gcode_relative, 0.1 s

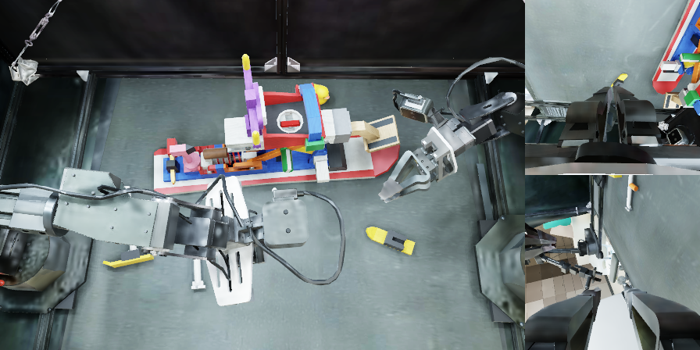R 88 -170 189, -49 80 -33, 9 -34 -94, 20. L -13 21 242, 8 -45 -89, 99 15 2, 0. Camera -127 -7 849, 35 5 -94, 3 -100 -4

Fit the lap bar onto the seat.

T1 G91 G1 X-4.1 Y-6.5 Z-4.3 A-2.8 B-0.2 C3.0 S44.7
